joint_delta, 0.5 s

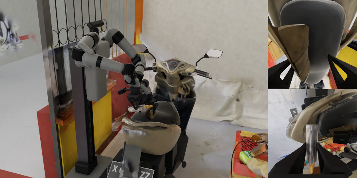R joints -59 72 -57 -97 -47 -62 -41, 381 -312 457, 7 11 -99, 18 98 13, 31. L joints -45 -1 -72 -87 -22 75 -68, 393 -130 344, -2 -5 -100, -100 4 2, 89. Camera 794 -1693 1093, -28 90 -34, 95 30 0

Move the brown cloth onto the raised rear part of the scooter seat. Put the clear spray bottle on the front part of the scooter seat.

R496494492492519514480469 L400665503285545550447501
